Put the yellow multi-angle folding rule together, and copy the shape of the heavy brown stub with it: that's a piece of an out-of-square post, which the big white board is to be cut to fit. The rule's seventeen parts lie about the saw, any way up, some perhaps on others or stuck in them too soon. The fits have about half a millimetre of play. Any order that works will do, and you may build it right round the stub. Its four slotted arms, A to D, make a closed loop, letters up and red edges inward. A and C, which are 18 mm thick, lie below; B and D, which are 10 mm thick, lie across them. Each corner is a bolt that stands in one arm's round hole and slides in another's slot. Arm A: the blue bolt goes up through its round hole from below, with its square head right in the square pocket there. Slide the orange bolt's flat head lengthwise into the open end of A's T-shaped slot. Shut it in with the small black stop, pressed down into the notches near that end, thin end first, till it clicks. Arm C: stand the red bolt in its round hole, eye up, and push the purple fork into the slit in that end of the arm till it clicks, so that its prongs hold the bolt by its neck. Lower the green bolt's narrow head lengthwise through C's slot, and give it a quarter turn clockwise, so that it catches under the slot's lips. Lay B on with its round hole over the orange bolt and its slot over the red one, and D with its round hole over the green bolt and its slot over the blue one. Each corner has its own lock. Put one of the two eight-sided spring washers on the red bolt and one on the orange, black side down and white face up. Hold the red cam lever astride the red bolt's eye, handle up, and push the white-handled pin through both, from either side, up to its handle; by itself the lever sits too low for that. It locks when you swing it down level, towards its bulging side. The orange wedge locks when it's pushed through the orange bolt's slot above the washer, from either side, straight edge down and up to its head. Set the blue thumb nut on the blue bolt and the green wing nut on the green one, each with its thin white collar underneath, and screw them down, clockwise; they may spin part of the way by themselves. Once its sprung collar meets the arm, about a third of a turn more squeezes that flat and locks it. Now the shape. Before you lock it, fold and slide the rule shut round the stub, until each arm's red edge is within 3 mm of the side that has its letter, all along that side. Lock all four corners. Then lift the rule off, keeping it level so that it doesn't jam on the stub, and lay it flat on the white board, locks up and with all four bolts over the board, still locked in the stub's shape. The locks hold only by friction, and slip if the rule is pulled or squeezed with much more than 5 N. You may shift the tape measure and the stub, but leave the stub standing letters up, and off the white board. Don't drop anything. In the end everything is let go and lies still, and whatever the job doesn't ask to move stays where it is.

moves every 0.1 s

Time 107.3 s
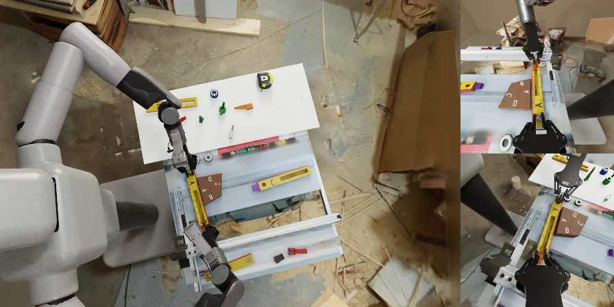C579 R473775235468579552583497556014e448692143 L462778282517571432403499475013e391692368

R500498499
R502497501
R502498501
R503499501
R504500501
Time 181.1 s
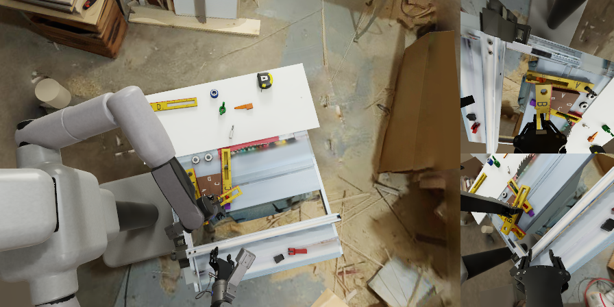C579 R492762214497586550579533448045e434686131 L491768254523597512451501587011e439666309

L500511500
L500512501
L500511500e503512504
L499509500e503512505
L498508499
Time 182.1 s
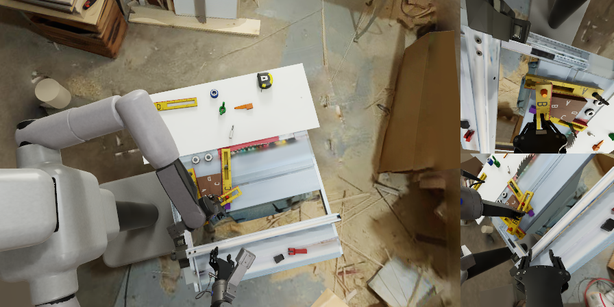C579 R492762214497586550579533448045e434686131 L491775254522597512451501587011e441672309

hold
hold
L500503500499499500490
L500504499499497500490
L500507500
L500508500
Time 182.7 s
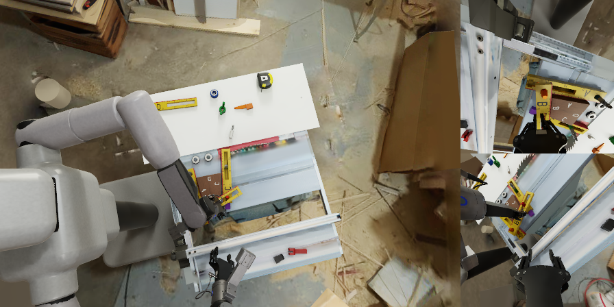C579 R492762214497586550579533448045e434686131 L491777254522597511449502586011e441673309

L499506500
L500506500e501509502
L500507500e502511503
L498506499
L499503500
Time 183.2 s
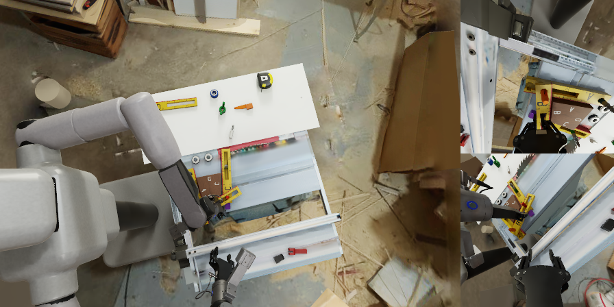C579 R492762214497586550579533448045e434686131 L491780254522597512449501586011e442677309

L500503501
L500502500
hold
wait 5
L499501500500500500514
L499501500500500500507
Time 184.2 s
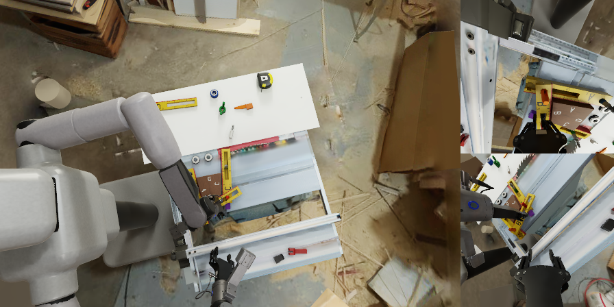C579 R492762214497586550579533448045e434686131 L491780254522597512449502586012e442677310

hold
hold
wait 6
L500497500
L500493500
L499488500
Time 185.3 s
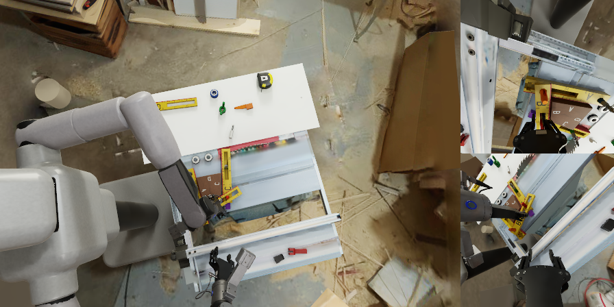C579 R492762214497586550579533448045e434686131 L491779254522597512449501586018e441676311

L499484498
L499486498494496501500
L498489499487491503500
L498490504484487503500
L497491505483486503500
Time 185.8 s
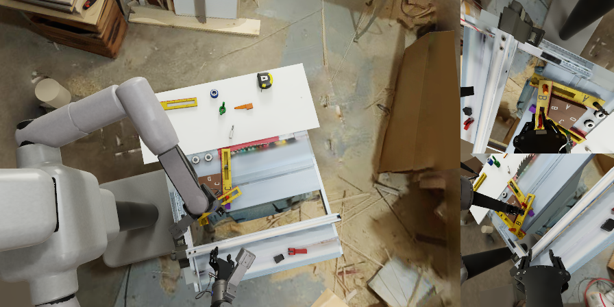C579 R492762214497586550579533448045e434686131 L490773254519598500440511579018e439675319

L494492507482485503500
L493492509482483502500
Re501494501 L491493513482482502500
Re501494501 L490493515482481502500e472521547
R501498500 L487493522481478502500e464525550
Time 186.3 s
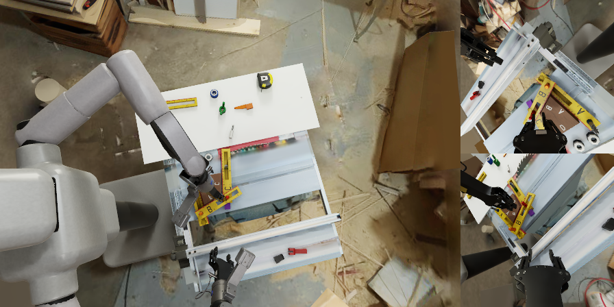C579 R492763214497586550579533448045e434685131 L487769261520594472417531545018e427682342

R501498501 L484493525480475502500
L481494532482473502500
L479494535483472502500
R497483521501490496500 L477495539484472502500
R493469541502480491500 L477497542486471502500
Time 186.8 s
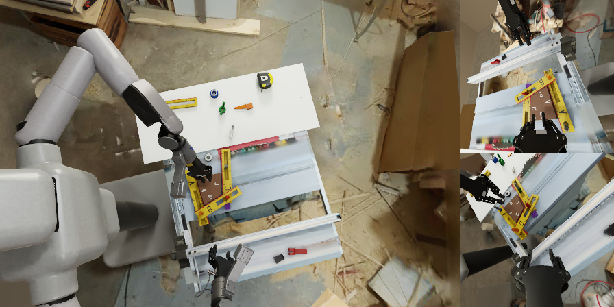C579 R491759219495586551584531456045e437684133 L478766278536583458407535489018e401691364

R491473558502479490500 L476498544488471503500e433515522
R490487563502484492500 L474499545489471503500e433510515
R486497567501486494500 L473500549491470504500
R485503566501486495500 L470502553492469506500
R485507566501486495500 L471502555494469507500
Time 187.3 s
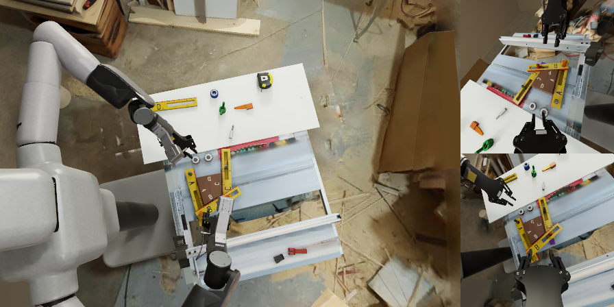C579 R486754251493585551597519482045e452680149 L465765303550580468426521436018e369693370

R486510565500488495500e531512546 L470503557495469508500
R485513565500488495500e528517549 L470503558496469509500
R484516566501488496500 L470504559498469511500
R485520564501486495500 L471504558499470513500
R486522563501485494500 L473503556499471514500
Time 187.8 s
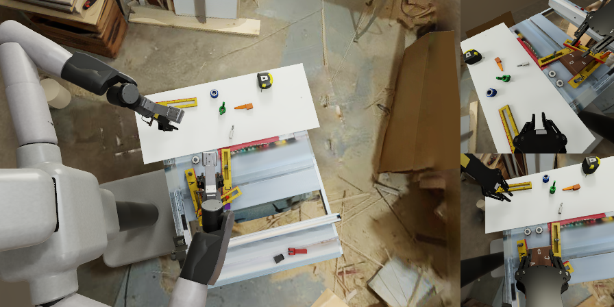C579 R481761284491586551600508505045e464685174 L449769331543590491469505405018e351688368

R487532554501483493500e510521554 L476505554500473516500
R488540547501481492500e505525551 L479506552500474518500
R491535528501489497500 L486507540499477521500
R494525512500497500500 L490508530498479522500
R500513502 L499504515499488513500
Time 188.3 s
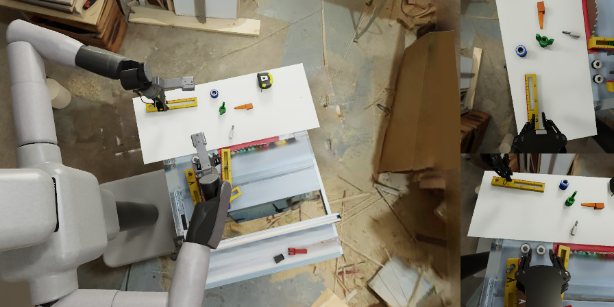C579 R477775300488586550597500524045e467693192 L439773351510600501510500400018e357689369

R500505500 L504501507500497503500
L502500500
hold
hold
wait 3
R501506500499501500500
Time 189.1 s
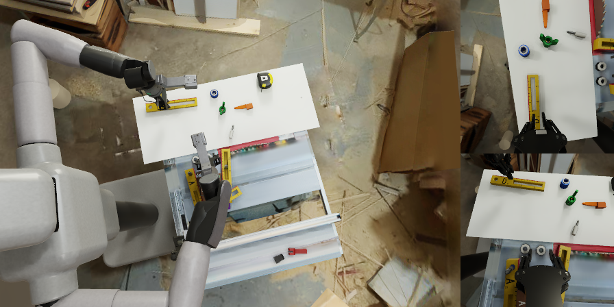C579 R477776300488586550597500524045e467694192 L440773352508600501511500401018e359690370

R503511501
R501513502
R499511503
R498508503
R499507502
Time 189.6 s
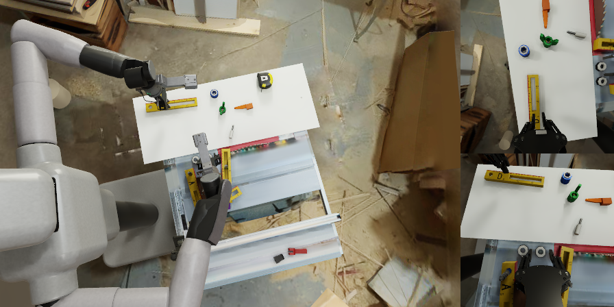C579 R478781301488586550597500523045e467696194 L440773352508600501511500401018e359690370

R500505501
R500505501
R499506502
R499507502
R499504502
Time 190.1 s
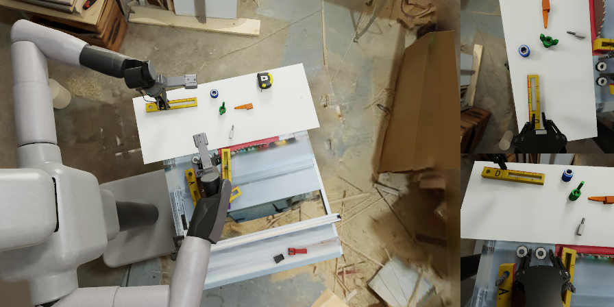C579 R478783301488586549597500523045e467698195 L440773352508600501511500401018e359690370

hold
hold
hold
hold
R500500500500500500460
R500500500500500500460
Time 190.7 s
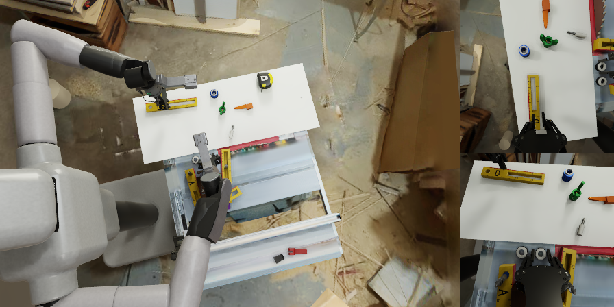C579 R478783301488586549597500523032e467698195 L440773352508600501511500401018e359690370

R500500500500500500468
R500500500500500500471
R500500500500500500471
R500500500500500500471
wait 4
R500497500
R500494500
R500487500
R501482500
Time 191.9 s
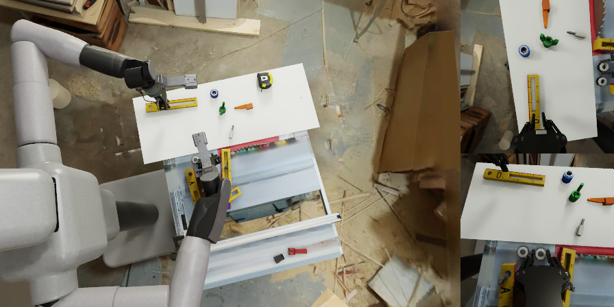C579 R477781301488586549597500523030e467696194 L440773352508600501511500401018e359690370

R506468491500503500490
R510456482500506500490
R518454471501507499490
R520460463501506499490e497487458
R523469456500506499490e494492455
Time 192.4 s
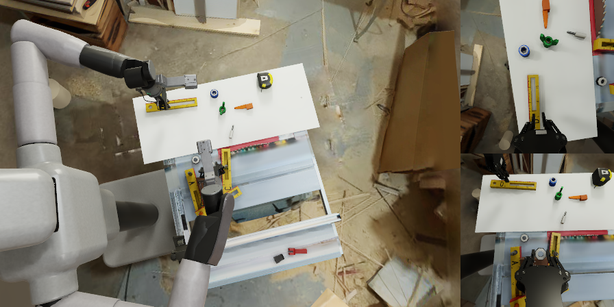C579 R483763288492586550599500514030e466689180 L440773352508600501511500401018e359690370

R523475454501506500490
R524484451500506500490
R526489450500507500490
R522509457500508500490
R519526463500509499490e489517473
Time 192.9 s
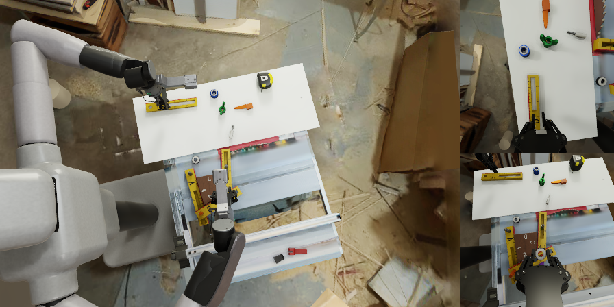C579 R495760266499586551600500502030e461687162 L440773352508600501511500401018e359690370

R507528478499505501490e494519486
R500520493
R499508501
R499503501
hold
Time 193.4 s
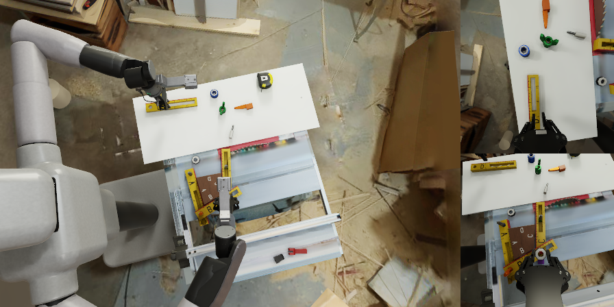C579 R495767262499587550600501499030e459692159 L440773352508600501511500401018e359690370

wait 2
R501504500
R503508500500500499490
R502512499
R500513499
R499512499
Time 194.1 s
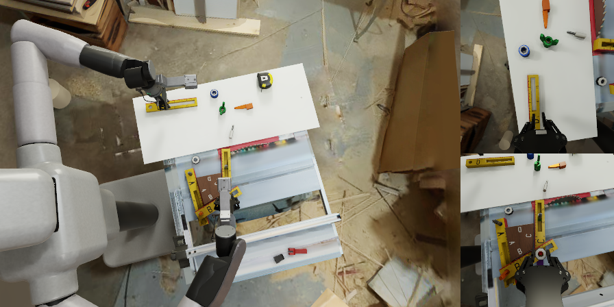C579 R496772262500587550600500499030e460694160 L440773352508600501511500401018e359690370

R499510500
R500508500
R500507499
R500507499
R500507500
